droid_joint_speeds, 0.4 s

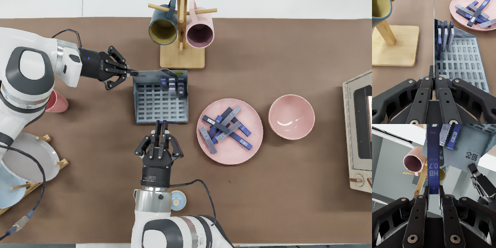R joints 71 15 -14 -118 -99 118 -66, 513 62 202, 98 -9 -15, 4 94 -34, 18. L joints -1 29 -12 -91 -52 117 108, 683 157 131, 1 -77 -63, -100 -1 0, 3. Camera 439 -1 854, 12 0 -99, -1 -100 0

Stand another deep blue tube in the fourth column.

[-0.16, 0.16, -0.07, 0.25, -0.32, 0.24, 0.69, 1.00, 0.00, 0.00, 0.00, 0.00, 0.00, 0.00, 0.00, 1.00]
